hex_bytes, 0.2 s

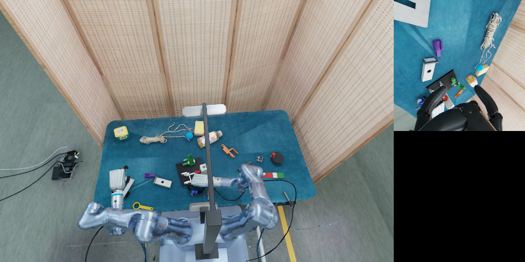R -32 1390 450, -35 69 -63, -93 -21 29, 47, tips -35 95 118, -52 130 136, -52 87 95, -55 85 65, -70 83 53. L -403 1197 491, 45 69 57, -12 -58 81, 41, tips 23 97 120, 45 127 140, 38 76 82, 48 74 63, 62 70 51. Camera 1406, -1 84 54, 100 1 0

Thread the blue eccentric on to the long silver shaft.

8017F87FB800800800E2681881A7D38067AF7EE800800800800800800800800800800800800800800800815800800800800800800800800800800800800800800800
